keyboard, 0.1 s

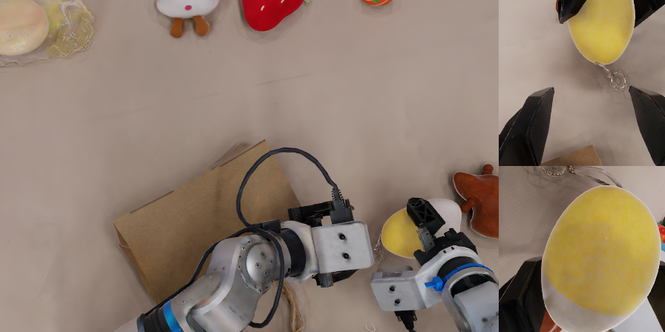R 208 758 200, -15 68 71, -39 -71 59, 64. L 120 737 183, 74 60 32, 18 29 -94, 56. Camera 817, 0 94 35, 100 0 0

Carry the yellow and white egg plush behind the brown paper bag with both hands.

R> r1 x39 L> d1 f1 x1
